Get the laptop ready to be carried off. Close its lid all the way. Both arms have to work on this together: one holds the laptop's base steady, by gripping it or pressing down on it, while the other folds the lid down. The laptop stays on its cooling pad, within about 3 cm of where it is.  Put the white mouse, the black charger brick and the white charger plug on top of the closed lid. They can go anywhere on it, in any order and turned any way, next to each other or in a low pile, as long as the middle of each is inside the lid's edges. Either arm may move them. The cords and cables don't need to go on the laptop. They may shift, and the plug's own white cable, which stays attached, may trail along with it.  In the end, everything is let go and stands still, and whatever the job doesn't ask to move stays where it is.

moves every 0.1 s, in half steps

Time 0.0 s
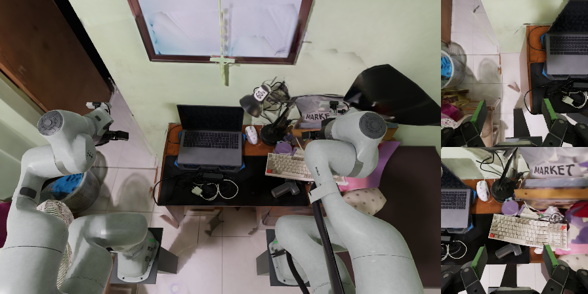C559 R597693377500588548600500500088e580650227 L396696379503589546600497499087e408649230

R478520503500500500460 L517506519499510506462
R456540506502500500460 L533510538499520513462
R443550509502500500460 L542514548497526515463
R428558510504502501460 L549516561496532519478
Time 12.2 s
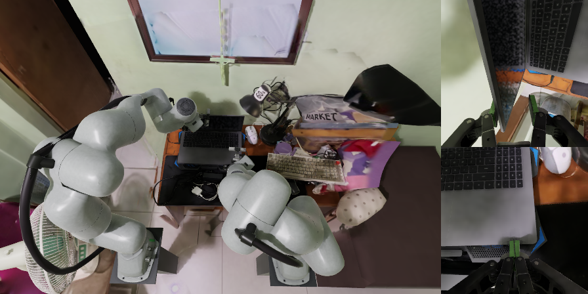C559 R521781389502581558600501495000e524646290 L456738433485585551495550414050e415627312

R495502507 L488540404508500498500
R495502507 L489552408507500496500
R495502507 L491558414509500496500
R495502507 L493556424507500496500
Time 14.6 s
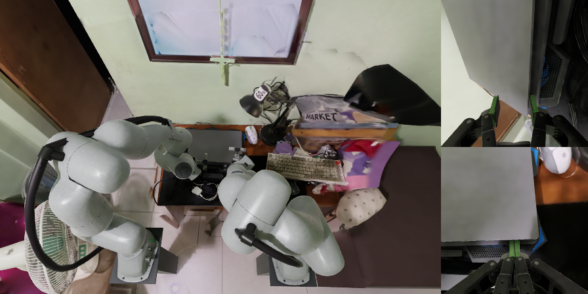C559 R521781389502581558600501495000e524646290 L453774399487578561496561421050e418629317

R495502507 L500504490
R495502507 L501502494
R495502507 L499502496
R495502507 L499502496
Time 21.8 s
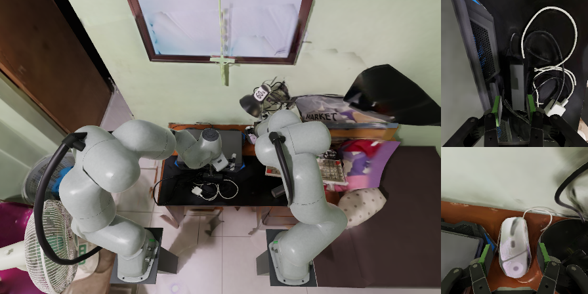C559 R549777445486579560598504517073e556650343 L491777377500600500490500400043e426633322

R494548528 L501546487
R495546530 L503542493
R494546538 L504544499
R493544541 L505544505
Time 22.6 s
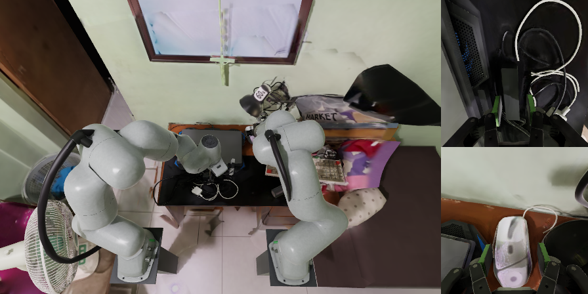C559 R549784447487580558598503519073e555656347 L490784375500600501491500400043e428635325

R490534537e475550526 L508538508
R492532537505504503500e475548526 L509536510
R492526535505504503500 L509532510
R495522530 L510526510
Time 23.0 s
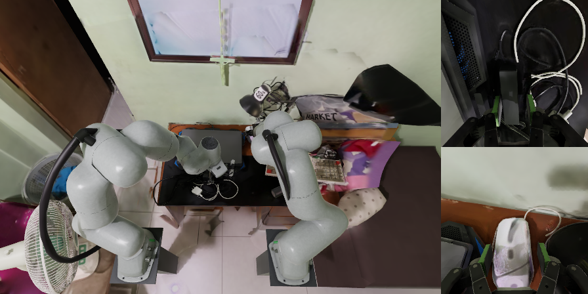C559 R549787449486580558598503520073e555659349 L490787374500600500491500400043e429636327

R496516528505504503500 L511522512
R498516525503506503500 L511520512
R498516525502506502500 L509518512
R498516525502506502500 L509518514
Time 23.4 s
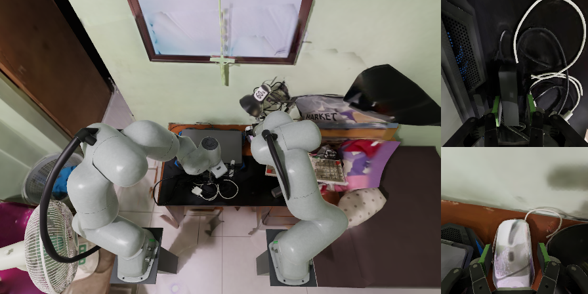C559 R549787450486580559598503519073e554659349 L490787374500600501490501400043e429636327

R499516523 L511518512
R500514516 L510514510
R498508509 L509508512
R497500503 L505502511
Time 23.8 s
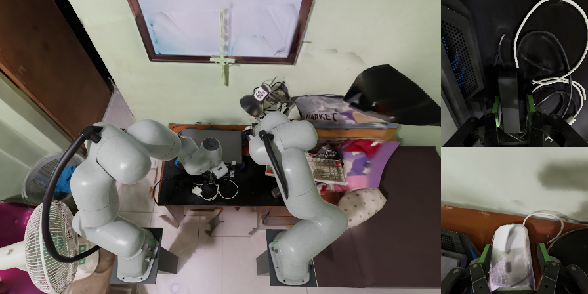C559 R549790453487579560598503518073e553663351 L492790374500600499490499401043e431638329

R498494498 L501496512
R497492497 L499492513
R499492496 L498490511
R501494496 L498490511
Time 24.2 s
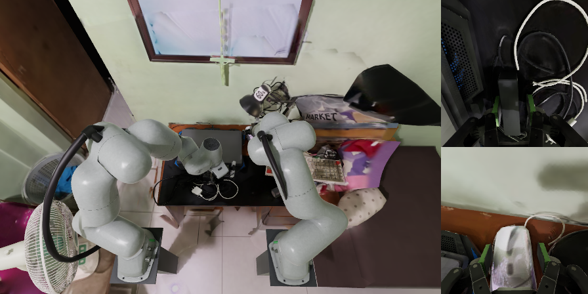C559 R548789453487579560598503518073e552663351 L492790374500600499490499401043e431638330

R503496495 L498490511
R503496495 L498490511
R501496494 L498490511
R501496494 L498490511
R501496494 L498490511
R501496494 L498490511
R501496494 L498490511
R501498494 L498490511
R503498493 L498490511
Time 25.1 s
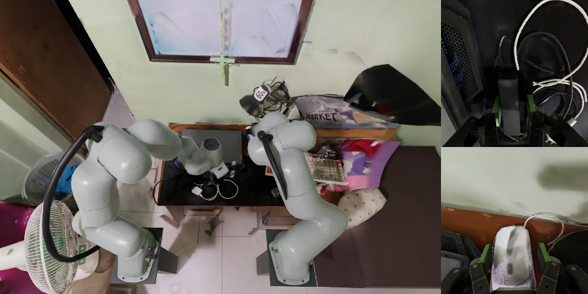C559 R548789453487579560598503517073e552663351 L492790374500600499490499401043e431638330

R501500494 L498490511
R501500496 L498490511
L498490511
L498490511
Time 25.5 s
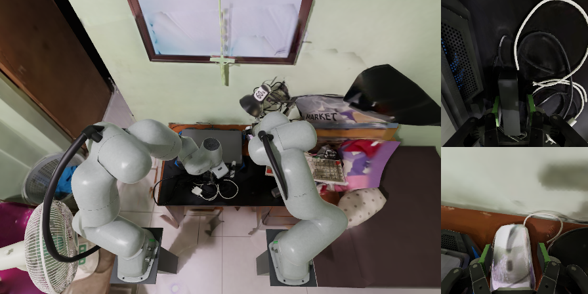C559 R549788452487579560598504517073e552662351 L492790374500600499490499401043e431638330

L498490511
L498490511
R498502500500498500460 L498490511502500500460
R498502500500498500460 L498490511502500500460
R498502500500498500460 L498490511502500500460
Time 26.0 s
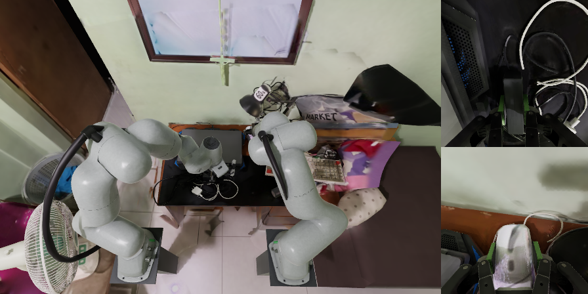C559 R548788452487579560598504517057e552662351 L492790376500600500490500400027e431638330

R500502502500498500460 L496496499500502500472
R500502502500498500460 L497498495498502500473
R500502500500498500460 L497498495498502500473
L497498495
L497498495
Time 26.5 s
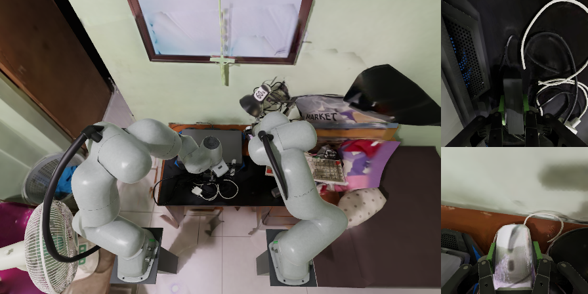C559 R548788452487579560598503517057e553662351 L492790377500600500490500400027e431638330

L497498495
L497498495
R500480492 L495458495
R499458480 L495420495
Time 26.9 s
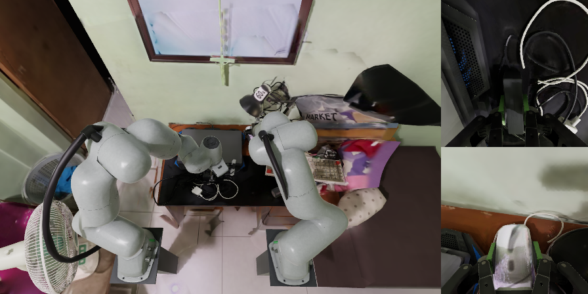C559 R548788452486579560598504518057e553661350 L492789376500600499489500401027e430637329

R499444461 L487398513
R499434443 L479390532
R498434431 L471396542
R499438414 L477430524
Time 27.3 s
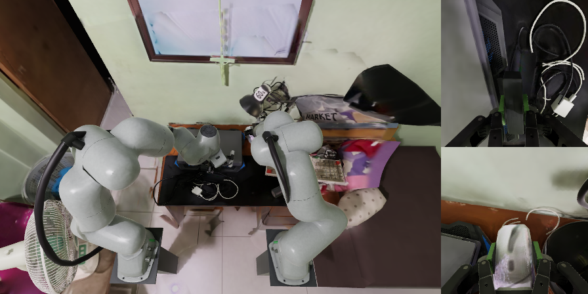C559 R548782446485579560598504519057e554655345 L489775383500600501489501401027e425633323

R497442408 L489460505
R498448412 L499484488
R502460436 L506494480
R502464448 L506496480
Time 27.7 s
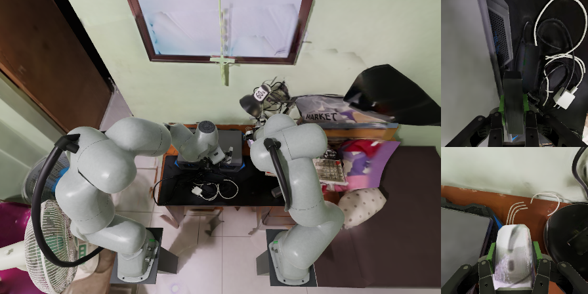C559 R546776434485580558598503520057e552647337 L488772384500600501489501401027e424631320

R505466458504506501490e507462457 L506496482
R506466464504506501490e510466461 L503496487
R504468464 L500496492
R501472467 L499496494
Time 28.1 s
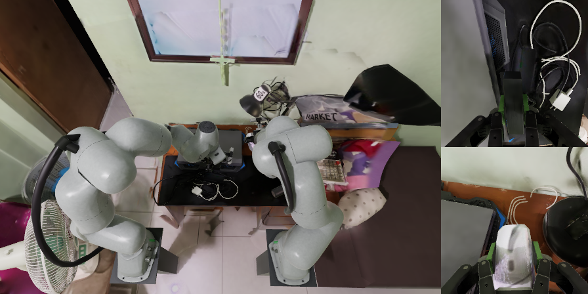C559 R547774429486580559598503519057e553643333 L489772383500600499490499401027e424631320

R502474475 L497496497
R503474479 L498496498
R504474483 L498496498
R504474483 L497498497
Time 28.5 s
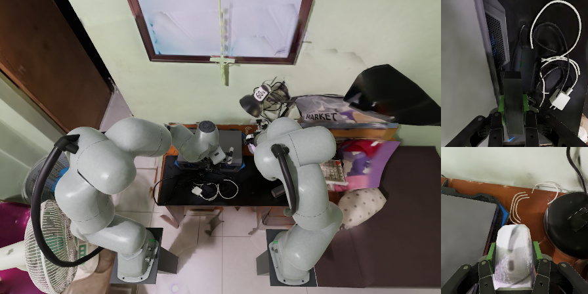C559 R546773426486580558598504519057e554641330 L489771383500600499490499401027e424631320

R505476487
R506480492
R505482497e509488486
R506484501e508490488
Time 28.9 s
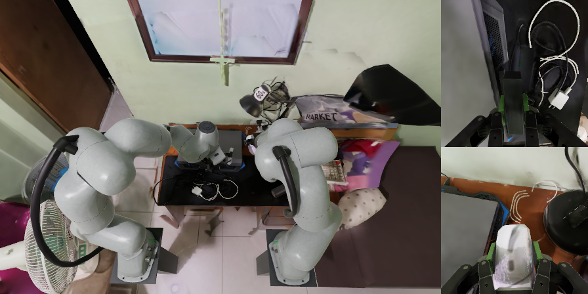C559 R547772424486580559598503519057e554640329 L488771382500600499489499401027e424631319

R504484501
R504486501
R504488501
R502492502
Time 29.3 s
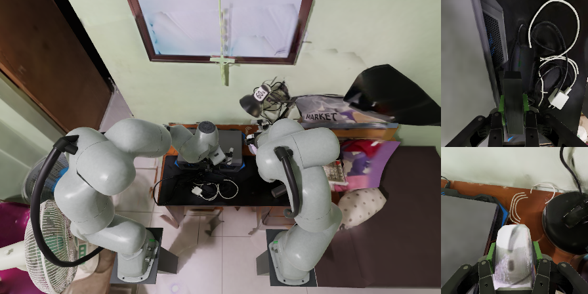C559 R547770424486579560598504518057e555639328 L488771382500600499489499401027e424631319

hold
hold
hold
hold
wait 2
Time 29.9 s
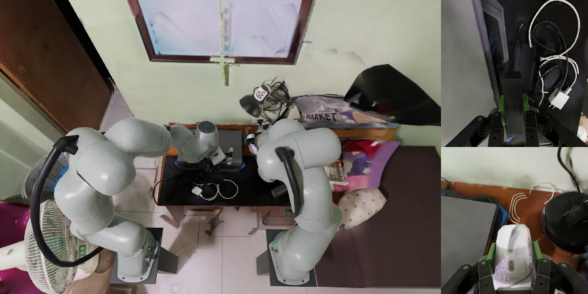C559 R547770424486579560598504517057e555639327 L488771382500600499490499401027e424631319

hold
hold
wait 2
R482500500 L488500529
R463500500 L476500555
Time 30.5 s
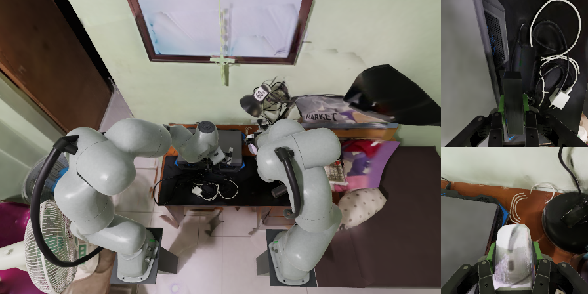C559 R546770424487579560598504517057e555639327 L487771383500600500490500401027e423631320

R446500498 L465500580
R452500499 L471500572
R451498501 L473504578
R452496505 L473512580
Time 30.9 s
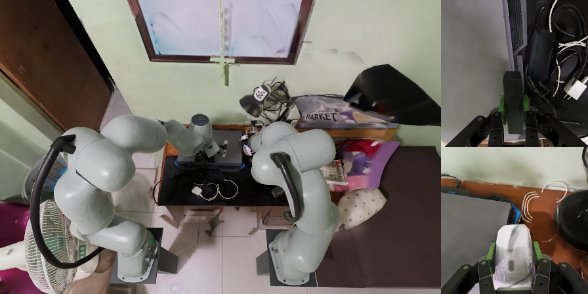C559 R538770422486579559598504517057e551639324 L482769393501600502490502401027e422631321

R448496508 L471516589
R457494510 L476518575495502503490
R454494513 L473518580495502503490
R452494515 L472518582495502503490
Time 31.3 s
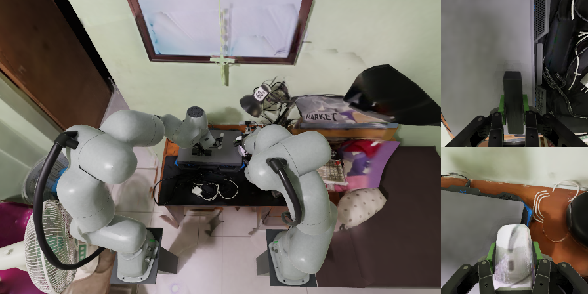C559 R531770421486579559598504518057e548639322 L477769404502600502490502400027e421633326

R446494516 L464518592495502503490
R456494516 L471518579495502503490
R455498517 L467518581495502505490
R455500517 L468520583495502505490
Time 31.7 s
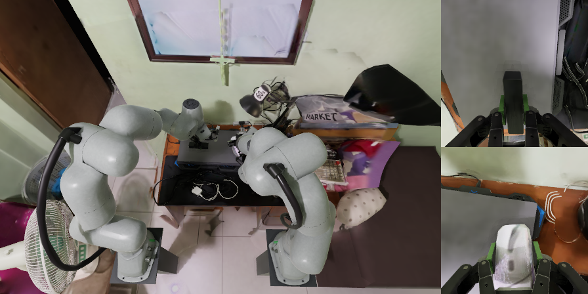C559 R523769420486580559598505518057e545639319 L472769414502600502491502400027e420636331

R453500519 L466518586495502505490
R455502520 L467518581495502505490
R468512524 L469530571495502505490
R481520525 L474538557495502505490
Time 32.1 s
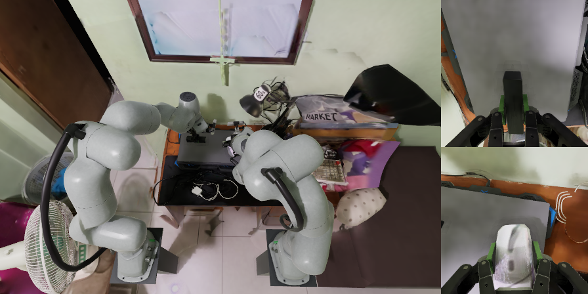C559 R517769419485580558598505519057e543639317 L468769423502600502491502400027e419639336

R490526527 L478542546495504505490
R492528527 L480542539495504505490
R489526525 L484538537497504505490
R485524524 L483534535497502507490
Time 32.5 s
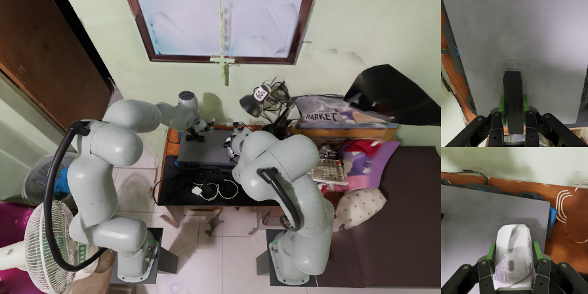C559 R517771420487580558598503519057e541640318 L467772427503600501491501400027e419641339

R485520524 L484528530497502507490
R485522524505502503490 L487530525497502507490
R487524524505502503490 L488534521497502505490
R489526525505502503490 L489536517497502505490
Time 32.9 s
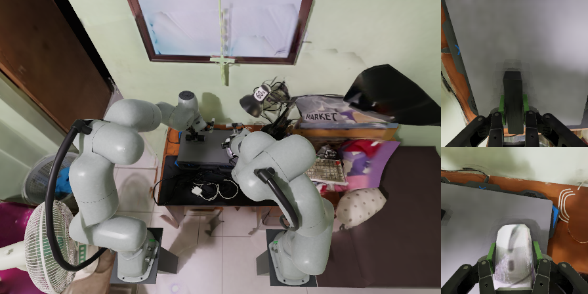C559 R516773419487580558598503519057e540642318 L466774428502600500491501400027e419642341

R492524527505502503490 L489532517497502505490
R494520526505504503490 L490528519499502504490
R494516526505504503490 L490522521
R494512526505504503490 L490520521
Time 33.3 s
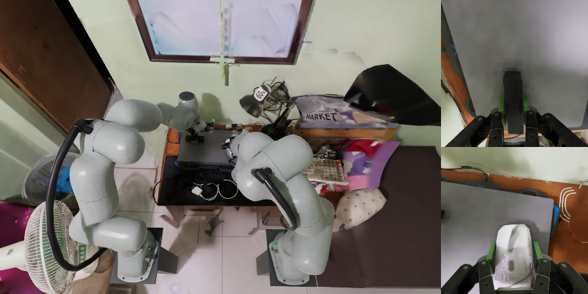C559 R516774419487580558598502519057e538643319 L466775428502600500491500400027e419643342

R492510527505502503490 L490520521
R491510525505502503490 L490520519499504506490
R495512522 L491520516
R497512515 L496516511
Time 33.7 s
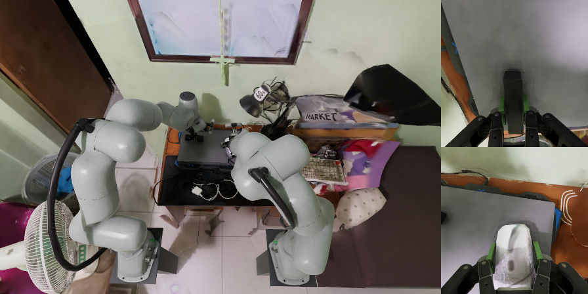C559 R516775422487579560598503518057e537644320 L465777430500600500489501401027e419645343

R500508508 L501508504
R499502504
L503502493
R501498496 L502502491
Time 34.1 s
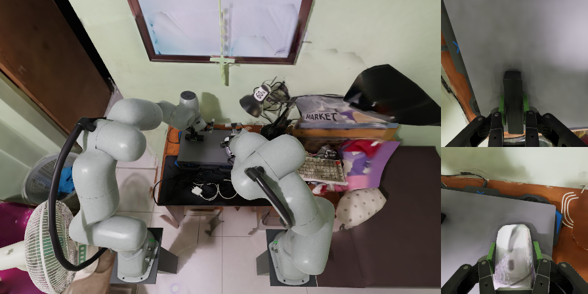C559 R515775423487579561598503517057e535646321 L465778431500600500489500401027e419646345

R501498494 L500502492
R501498494 L500502492
R501498494 L501502494
R501498494 L501502494
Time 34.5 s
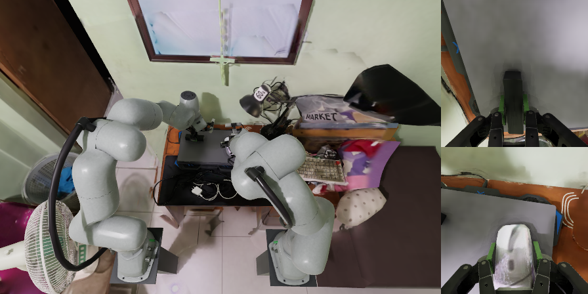C559 R515775423487579560598503518057e535646321 L465778431500600500489500401027e419646345

R503498493 L499502494
R503498493 L499502494
R503498493 L499502494
R503498493 L499502494
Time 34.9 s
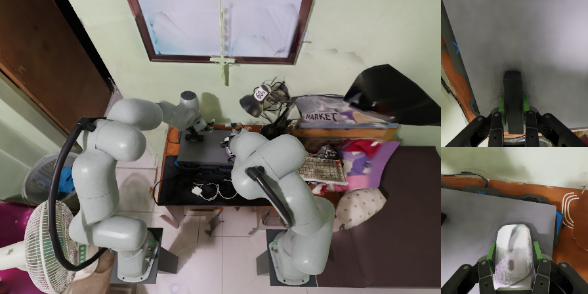C559 R515775423486579560598503518057e536646321 L465778431500600500489500401027e419646345

R503498493 L499502494
R503498493 L499502494
R503498495 L499502494
R503498495 L499502494
R503498495 L499502494
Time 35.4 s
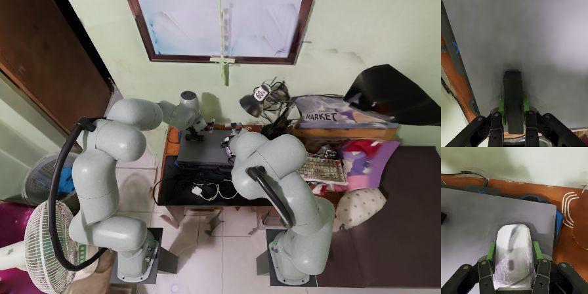C559 R515775423487579560598503518057e536646321 L465778431500600500489500401027e419646345

R503498495 L499502494
L499502494
L499502494
L499502494
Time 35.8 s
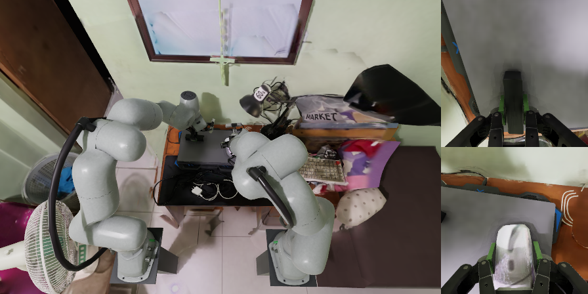C559 R516775422487579559598503518057e536645321 L465778431500600500489500401027e419646345

L499502494
L499502494
L499502494
R498498502502500500516 L499502494500500498521
R498498502502500500516 L499502494500500498521
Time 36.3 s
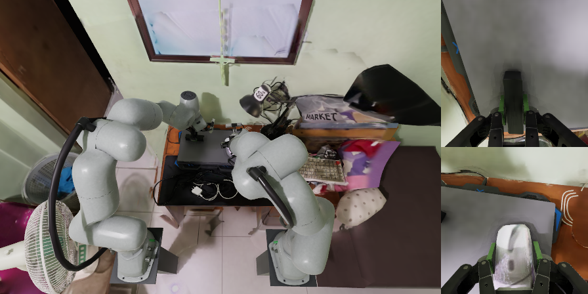C559 R516775422487579559598503518059e536645321 L465778431500600500489500401030e419646345

R498498502502500500516 L499502494500500498521
R498498502502500500511 L500500498500500500514
L502492508
L503488514
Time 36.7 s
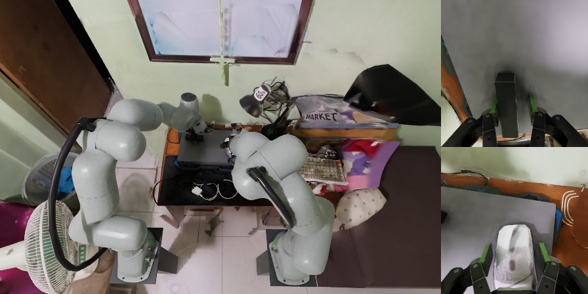C559 R515775422487579560598503518073e536645321 L465779429499600498489498401048e419646345

L503488514
L503488514
L503490512
L500492508
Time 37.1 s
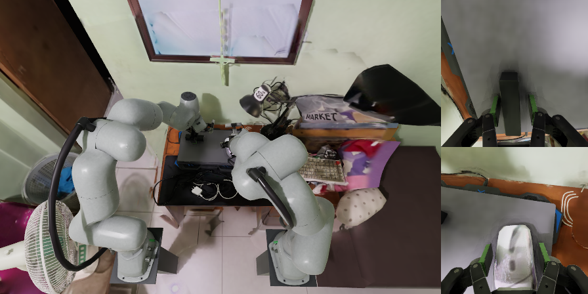C559 R515775422487579560598503518073e536645320 L465778430499600499489499401048e419646345

L499496504
hold
R501496496 L498470500502504500500
R500488490 L498440500500508500500
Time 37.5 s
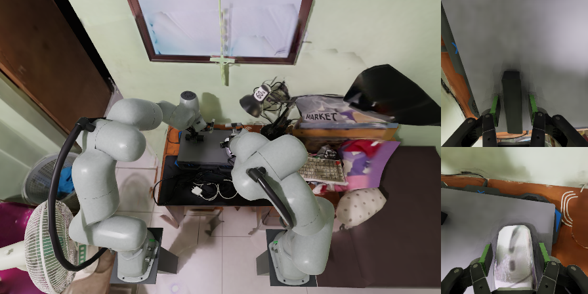C559 R515775422487579560598503517073e536645320 L465776431500600500489500401048e419645344

R499484488 L500432498500510500500
R498476482 L500434463498514498508
R499472478 L503448432496516499508
R501472479 L502466418494516499508
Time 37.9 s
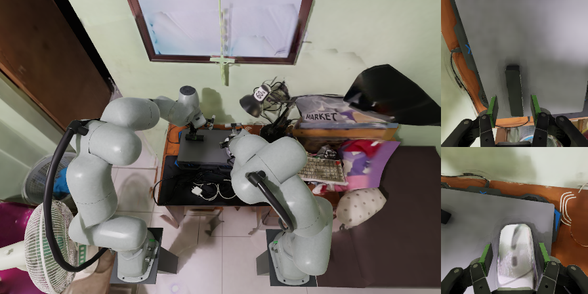C559 R515772421487578561599503517073e535644317 L466767430500600502484502401055e418641339

R503472477 L499484398494516499500
R505472476 L497494388494516501500
R505472476 L498500382496518499500
R508474473 L498502382498518498500
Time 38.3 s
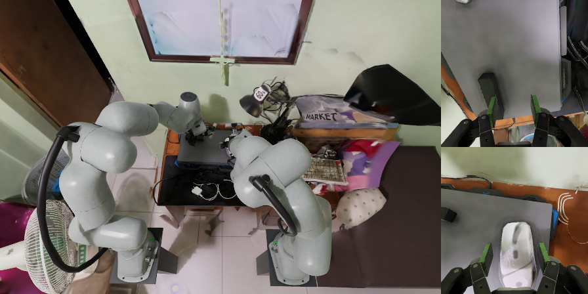C559 R515769419487577562598503517073e537642314 L468766416499600500477500403056e418635331

R510476471495498497500 L498502382500518498500
R514478470495498497500 L496500384500516498500
R517480467495498497500 L496498384500516498500
R519484467 L496498386502516498500
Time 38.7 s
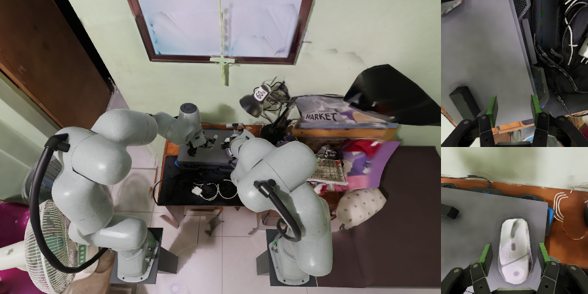C559 R517766416487577562598502517073e539639310 L469767401500600499470499405056e418631322

R521486468 L495500388502518500500
R523488468495498497500 L495504388502518500500
R524486470 L497510390502518500500
R521486468 L500512391502516500500
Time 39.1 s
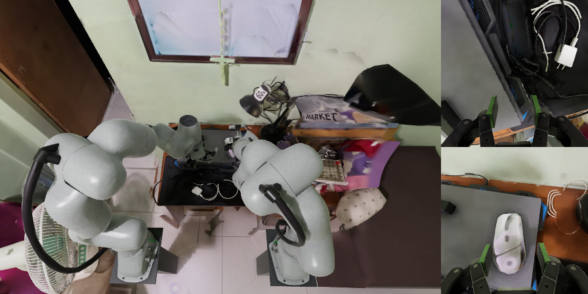C559 R521764413489578562599501517073e541637307 L470769386499600499463499407056e418628313

R521488468 L500520393502516500500
R520488469 L501524395502518500500
R520488469 L500524402502516498500
R513490475496498499500 L498518427502514498500
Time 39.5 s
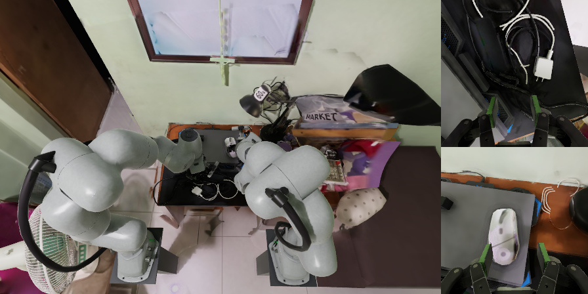C559 R524762410489578562599500516073e544635305 L471773372500600499456499410056e419626308

R509492477 L496514439502512500500
R506494480 L497510449502510500500
R506496482 L499510451502510500500
R507498484 L500508455502510498500
